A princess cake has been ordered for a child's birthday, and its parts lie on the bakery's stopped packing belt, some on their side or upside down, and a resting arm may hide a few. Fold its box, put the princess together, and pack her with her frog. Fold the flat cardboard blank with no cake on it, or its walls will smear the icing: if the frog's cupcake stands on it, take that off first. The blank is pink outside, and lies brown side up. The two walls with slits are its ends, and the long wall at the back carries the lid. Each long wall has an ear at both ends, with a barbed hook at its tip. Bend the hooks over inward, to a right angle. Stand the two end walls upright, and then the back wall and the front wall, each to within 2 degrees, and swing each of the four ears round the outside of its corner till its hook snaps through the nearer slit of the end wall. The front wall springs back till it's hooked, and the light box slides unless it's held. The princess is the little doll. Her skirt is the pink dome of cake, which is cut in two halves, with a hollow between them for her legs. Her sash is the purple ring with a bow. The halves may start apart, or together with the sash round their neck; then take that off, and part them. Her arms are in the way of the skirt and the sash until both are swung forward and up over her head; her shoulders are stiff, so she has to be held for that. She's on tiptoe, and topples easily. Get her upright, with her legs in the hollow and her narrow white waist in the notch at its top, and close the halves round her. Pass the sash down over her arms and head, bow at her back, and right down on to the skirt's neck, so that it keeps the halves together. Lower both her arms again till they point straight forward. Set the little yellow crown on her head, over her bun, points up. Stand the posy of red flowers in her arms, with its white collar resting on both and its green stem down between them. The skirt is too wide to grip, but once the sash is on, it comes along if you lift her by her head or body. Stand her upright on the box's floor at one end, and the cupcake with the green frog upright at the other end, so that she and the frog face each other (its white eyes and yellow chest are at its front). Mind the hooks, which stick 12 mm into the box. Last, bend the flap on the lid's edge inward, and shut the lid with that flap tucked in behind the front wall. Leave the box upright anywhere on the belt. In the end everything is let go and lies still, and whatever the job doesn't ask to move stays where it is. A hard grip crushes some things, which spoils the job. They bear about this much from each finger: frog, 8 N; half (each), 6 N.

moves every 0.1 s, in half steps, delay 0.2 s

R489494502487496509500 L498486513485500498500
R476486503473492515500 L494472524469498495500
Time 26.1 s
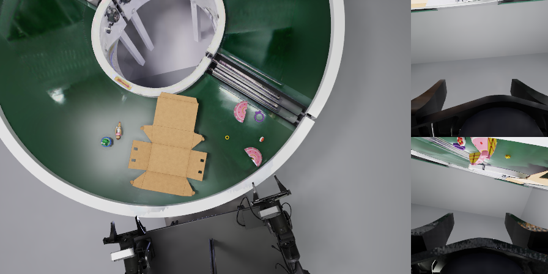C587 R561758223467511594409523465084 L423749184476485596404492475085

R466478506463490522500 L492458539459498493500
R463466509461490526500 L492440549459500493500
R458468513460494524500 L494444561461502492500
R455472515459494523500 L494450566460504490500
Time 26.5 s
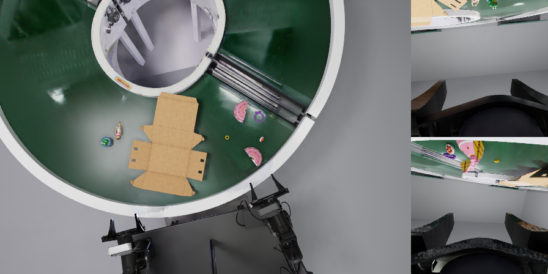C587 R557758223462523590410511459084 L422748188476504597403490476085

R449474518457498521493 L495460576460506490493
R445476519456500520493 L497466582461508489494
R441482520455502518491 L498476589463508488492
R438486520457504514495 L498482592464510486495
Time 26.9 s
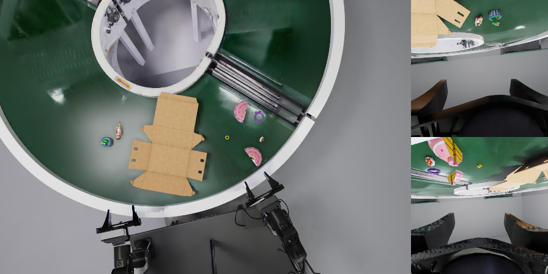C587 R550756225456539581411490456080 L422744198478531593403488481081

R456488517473504508500 L500482567477506488500
R456490517476506505495 L501488565478508490495
R450494519471508504495 L502492572477508488495
R456492517476508503500 L503488564480508489500
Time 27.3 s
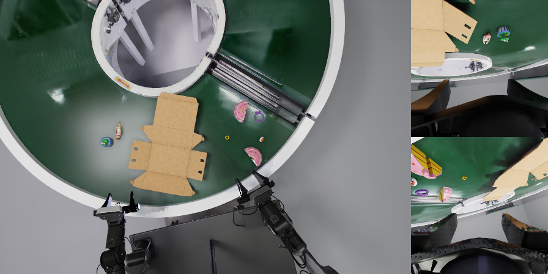C587 R540755227453554570412472462072 L421746210485552584401490488074

R453496517474508501495 L504496565481508487495
R448502516473510500495 L505504570478510484495
R451502516476508500500 L507502566480510486500
R445506513476512500495 L508508564481512485495
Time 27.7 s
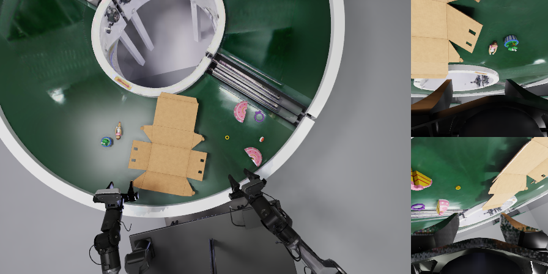C587 R532757229454564561411464471066 L421750221491565575400494493067

R441512512476512497495 L510512563480512483495
R444512509476514497500 L510512560483512483500
R444516509479516494495 L513516558481512482495
R441522506479516491495 L515518556483514480495
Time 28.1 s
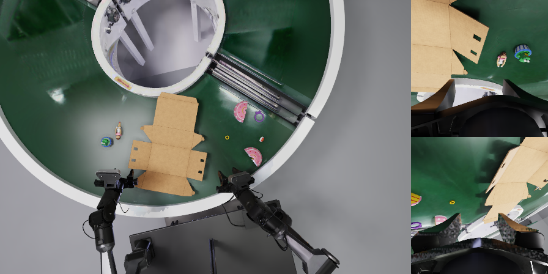C587 R521761230458575552410461483060 L420757232500577564400500499062

R441522506479518491500 L518518554483514480500
R443526502482518492500 L519520550483514480500
R450524501486518491500 L521514543486514481500
R459520499489516491500 L522506534489514481500
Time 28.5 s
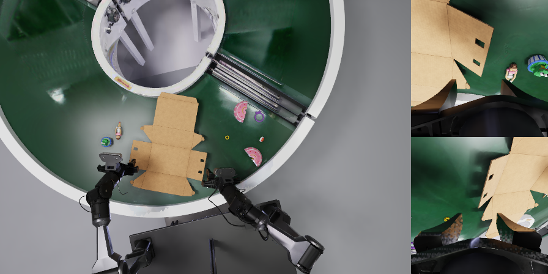C587 R509768230465583543407462497056 L420768242509584553400508505057

R482502500496510493500 L521484518494510484500
R490496501499508493500 L522474513498508486500
R494492502499508493500 L522470510498508486500
R494492502501508492500 L522470510498508486500
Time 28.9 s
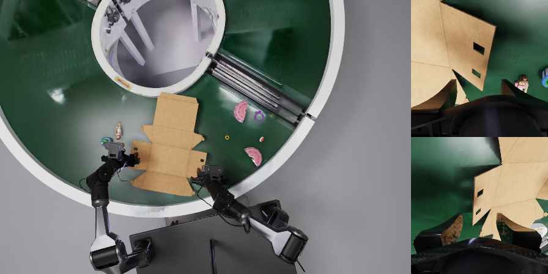C587 R500776229471588538406466508056 L420777248516588544401514509057

R497488503502508493500 L522468507498508486500
R503482503503506495500 L521460503501506486500
R507478505505504493500 L521454500502506487500
R510478505505504493500 L521454500502506487500
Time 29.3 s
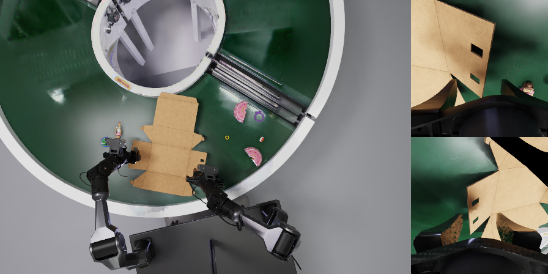C587 R497779228474590535406468513056 L421782250520589540402517510057

R508478503505504493500 L523454502502506487500
R508480503505504493500 L523456502502506487500
R507478505505504493500 L523454502502506487500
R512472508506502495500 L523448499502506487500
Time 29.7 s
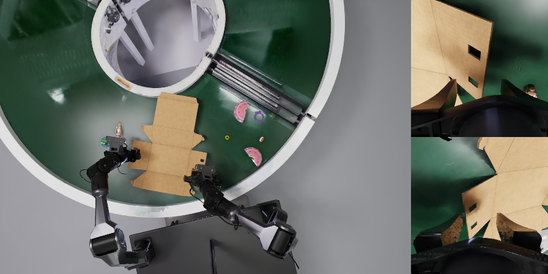C587 R495781228476591534406469516056 L421784251522590539403519511057

R518468508507502496500 L523442496504504489500
R521466509509500495500 L523438496505504490500
R519464507509500495500 L522438494505504490500
R519466507509500495500 L522438494505504490500
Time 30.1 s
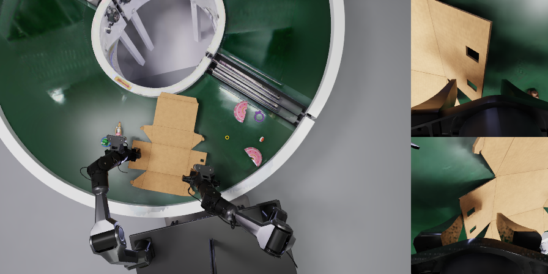C587 R493783227477591534406470517056 L421786252523590537403521511057

R521466509507500496500 L522438494505504490500
R517468507506500498500 L520444493503504492500
R511474506 L515458493503502495500
R507484505 L509478495
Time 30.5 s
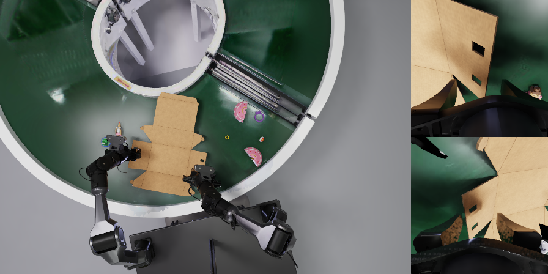C587 R495781228479591535406471517056 L422782252526589538403523512057

R504494505 L503494497
R503500503
hold
hold
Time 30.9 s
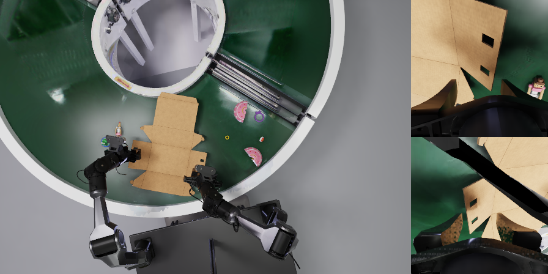C587 R496779228479591537406471516056 L423778251528588539404524514057

hold
R498518501 L501520502
R497536503 L500538503
R497550503 L500552503
R498562501 L500562503
R487536501500502500500 L511538501503500500500
R476508503503504500500 L524510497
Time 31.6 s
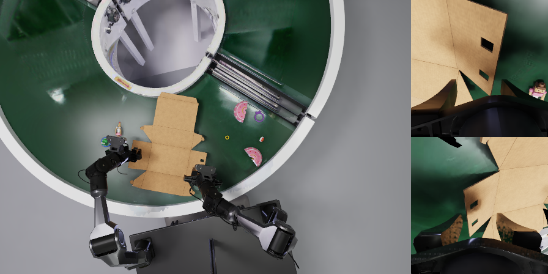C587 R496782229478590537405471515056 L423782252528588539404525513057

R467482502506504498486 L534484497508498503485
R463470500508504493486 L539466496512498505485
R464470502508504488485 L544464496516498510485
R449464502511502488491 L559472488512500511491
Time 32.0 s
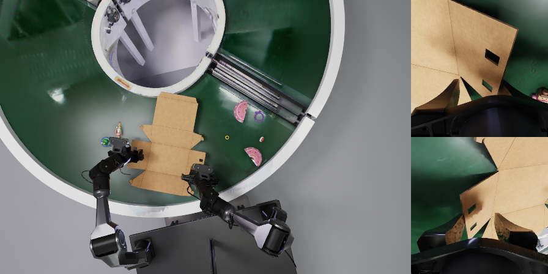C587 R493783230481590540405472517046 L425783251526587543403523512047

R445468500511500491488 L566486485508502512487
R448476501509500492491 L562496486505502512491
R456484501508500493495 L552504489505502512495
R460488500506498495500 L545508490504502510500
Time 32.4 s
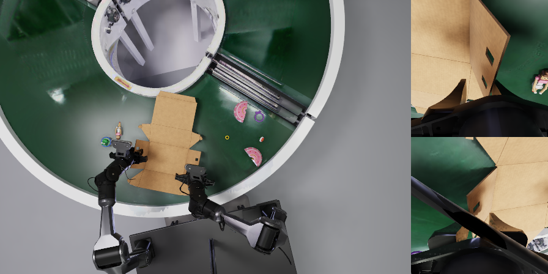C587 R489779231492590544403482518030 L429777251519584551402515512030

R467492499506496498500 L536512493501504507500
R467494499505496493491 L533512492501504513491
R466496498502494487491 L533514492503502519491
R465496499503494482495 L533514492504502523494
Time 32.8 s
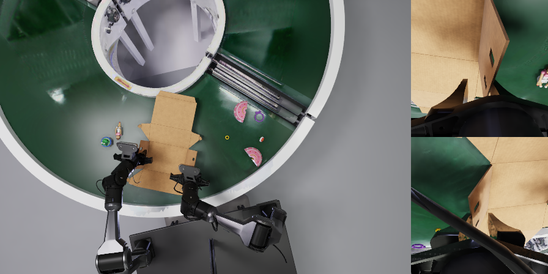C587 R486777231497589545403487519025 L433775250514583554401509512026

R469502498502494485500 L529514493504502520500
R476504494503494492492 L523514496502504514493
R482506495502494499492 L519514497499504508493
R488504495 L516514500500504506500
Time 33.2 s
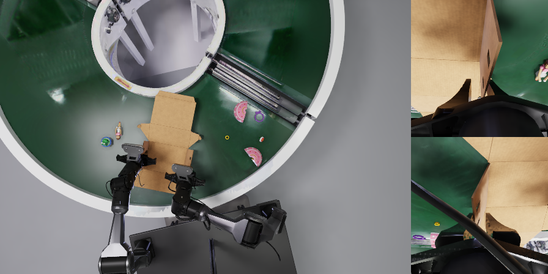C587 R482776232505589546402496518018 L436775249506582556401500511018

R485504495 L517514498
R486504493 L518514500500504503500
R488502495 L514512501
R492500497 L506508500
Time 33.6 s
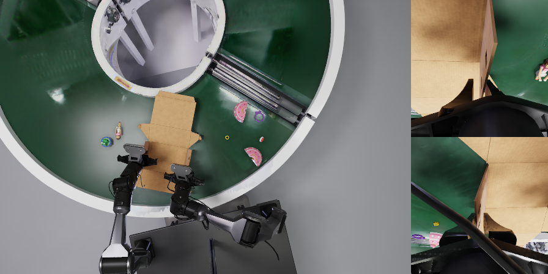C587 R482776232506589546402497518012 L437776249505583556401498512014

R492500497 L501508502
R496498498 L501506502
L501504502
L501504502
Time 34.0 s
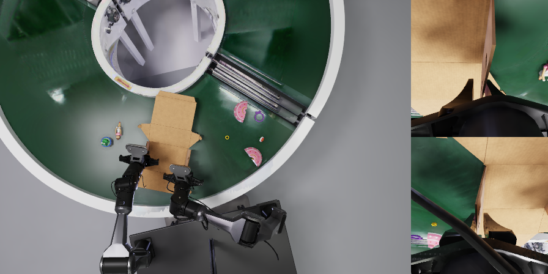C587 R481777232505589546401497517012 L438776249505582557401497513014

L501504502
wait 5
R491500502502496499500 L492500507505504514500
R480500504502492499500 L485500513508506527500
R473500508503488497500 L486498512508504525493
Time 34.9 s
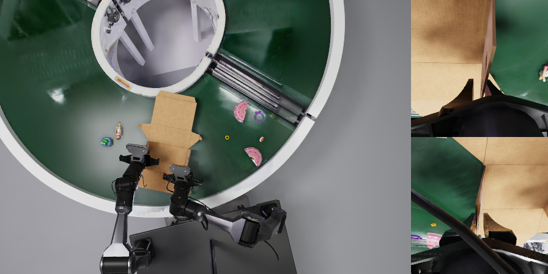C587 R481777232504589546401497516012 L438777249504582557401496513014

R471500509503484495500 L487496509507502515493
R482500507502488496493 L491494505505500506492
R492500507502492496494 L495492504
R498500504 L495492504
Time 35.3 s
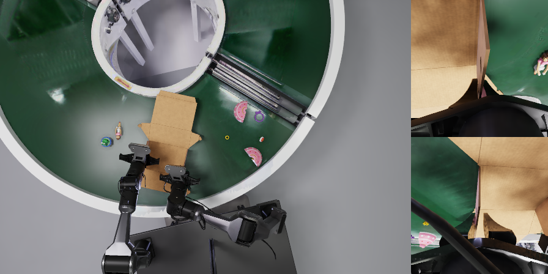C587 R476777232502588547401497511010 L436778250497581558402485515004

R498500504 L495492504
R498500504 L495492504
L495494504
R500500503500498497494 L514494498503490497498
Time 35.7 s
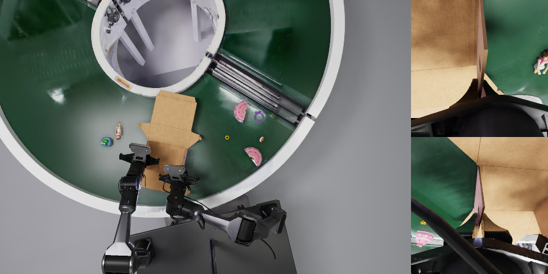C587 R476777233502588547400497509005 L436778250497581558403484516003

R501500502499498498494 L534496494503480497498
R522500507500486497500 L553496491502472496498
R541502507500474500500 L565496489502470496499
R554504514501470502500 L570496486501464492499
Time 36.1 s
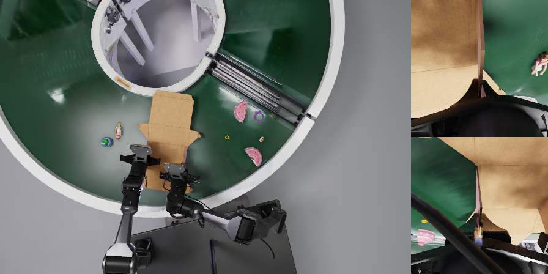C587 R477777235504588548401499510003 L438778249492581558402482511003

R556504515500468503500 L572496488502464490499
R554504516498468504497 L572494491504462489499
R554506516498468504498 L573494492505462490499
R533504508497478505498 L554494498503474492499
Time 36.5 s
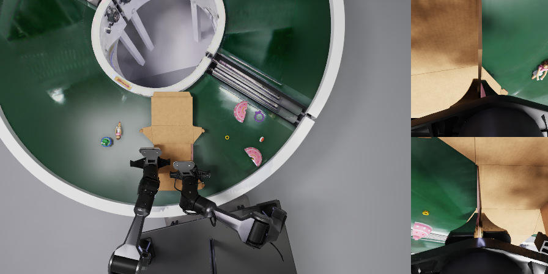C587 R488777238498587549400501494003 L447778246482581556402481496002

R528504505498482507498 L548494500505476493499
R524506503497484508498 L547494502505478493499
R525506502495484507498 L548494503506478495499
R511506498495488507498 L535494507506484495499
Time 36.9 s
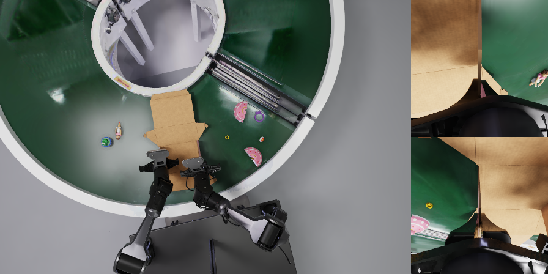C587 R496777242492587549402502480003 L454778244475581553403482482002

R507506496494492508498 L524494509505490496499
R506506495494492508498 L515494511505496496499
R508506493494492508498 L512494514505498496499
R508506491494492508498 L509494513
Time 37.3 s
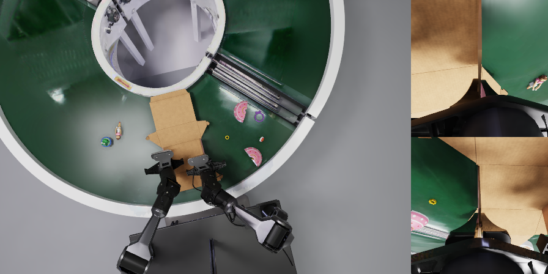C587 R501777244489587548404503473002 L458778243472581551405482475002

R508506491494492505498 L507494515
R511508491495492504498 L506494513
R511508491496490501498 L503496513
R506508489496490501498 L501496513
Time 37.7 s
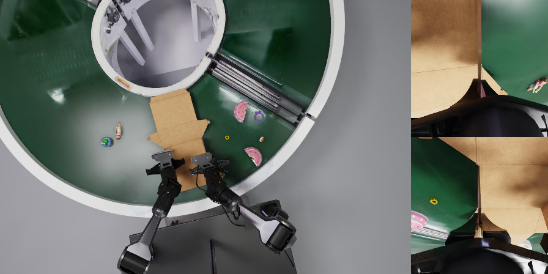C587 R503777246485587547404500471002 L460778243472582551405485473002

R499508487496492501498 L496496511
R498508486496492501498 L496496511504504505499
R497508484496492498498 L495496510503504503499
R497508484496492498498 L495496510
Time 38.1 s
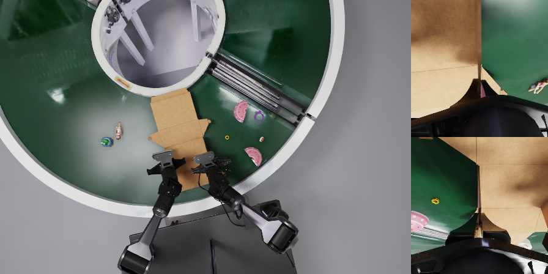C587 R504777246484587547405498470002 L461778243473582551405486472002

R497508484496492498498 L495496510503504503499
R497508484496492498498 L495496510
R495508486497494497498 L495496510
R497508487497494497498 L497496508
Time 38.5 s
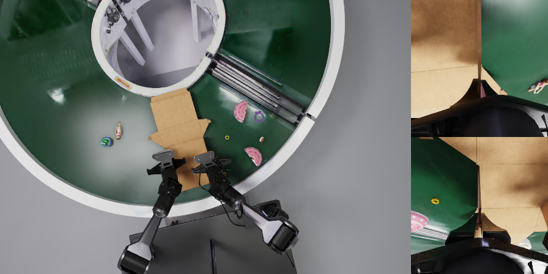C587 R504777247483587546405498469002 L461778243473582551405486472002

R497506487497494497498 L495496510
R497506487497494497498 L495496510
R497506487497494497498 L495496510
R497506487 L495496510
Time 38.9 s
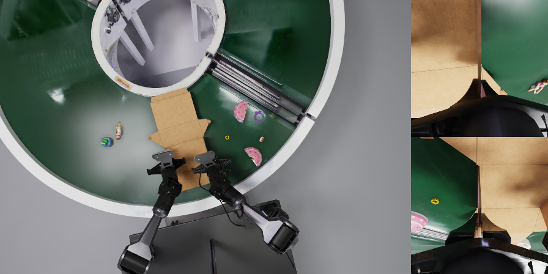C587 R504777247482587546405497469003 L461778243473582551405486472002

R497506487 L495496510
R497506487 L495496510
R497506487 L495496510
R497506487 L495496510
R497508487500496497524 L495496510503504503525
R497508487500496497524 L495496510503504503525
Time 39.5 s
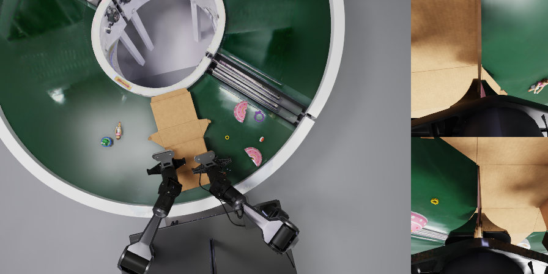C587 R504777247482587546405497469003 L461778243473582551405486472002

R498504494498502501516 L495496507503502503517
R509498513497516505500 L485494495498498507500
R510498515497516505500 L485494495498496504500
R510496515498516504500 L486496493498496504500
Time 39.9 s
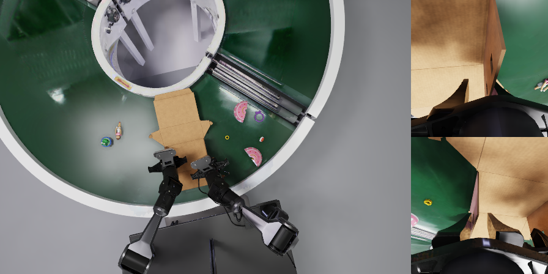C587 R502778242481588544409501459025 L462778245475581553404487475026

R507496515500512503500 L488498492
R506482510501508502500 L491482492
R507468505 L492466494
R510448499499500498500 L495442491499500498500
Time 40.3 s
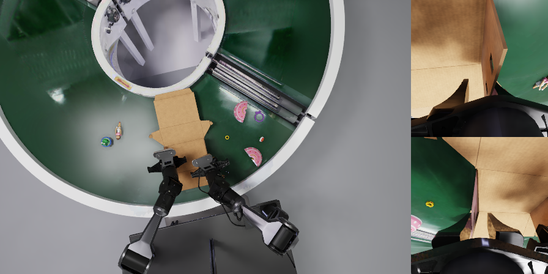C587 R502777243481588544407497465025 L461778245474581553404486475026

R514432495494500500500 L498426486498500494500
R533436480490498501500 L491432460495502488500
R550446467484496500500 L483444438491500484500
R557460461484496500500 L479462431491500484500
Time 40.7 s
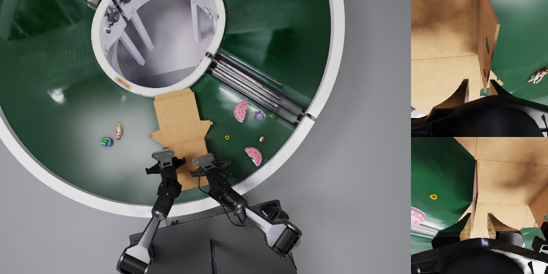C587 R503769244480588543406496466025 L461770243474581552404486475026

R564482455483496499492 L479484421488500484494
R570502450482496500492 L479500415488500484494
R575516446480496499495 L481508411487500482500
R552516460484496500500 L487512437491500487500
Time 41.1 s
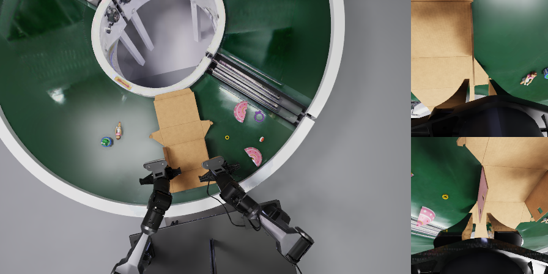C587 R512761239478590537406491466020 L458762233481585550403493475023

R547532462484496500493 L489516438490502485493
R545548461482496500493 L488522431490502485493
R547558459482496500500 L485524425490502482500
R532564470483496502495 L489542430489500481495
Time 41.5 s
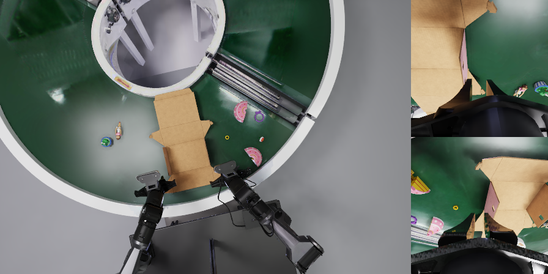C587 R522763232476592531407487466013 L455761220487588546403499475016

R517564480486496505495 L494554441490500479495
R507560486487496503500 L499560453491500481500
R501544489490496504500 L503546470494500487500
R498540491489498502496 L505544485494500487500
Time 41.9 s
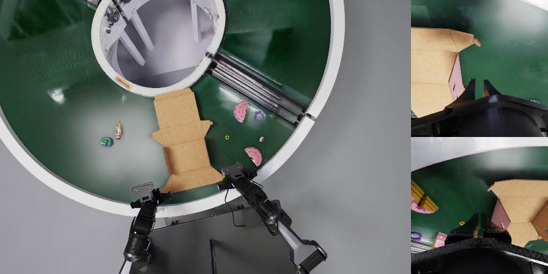C587 R528770228475594524407484466003 L451766208494591541403506475009

R498538491489498502500 L506544492495500488500
R499540490490498501500 L508546493494500487500
R499540490489498499500 L509542495495498488500
R498536491489500499500 L509536498495498488500
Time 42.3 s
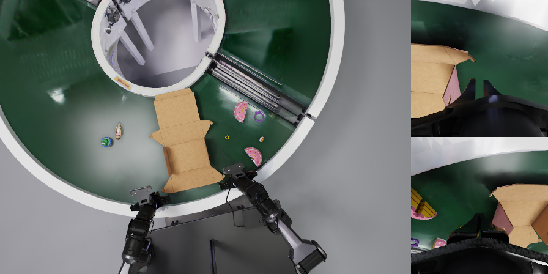C587 R529774228473594522408482466000 L450771205498592540403509476009

R498530491489500499500 L510528499495496491500
R498526491492500499500 L510528499495498491492
R496524490492500499500 L509532498495498491492
R496524490492500499500 L507536496495498491500
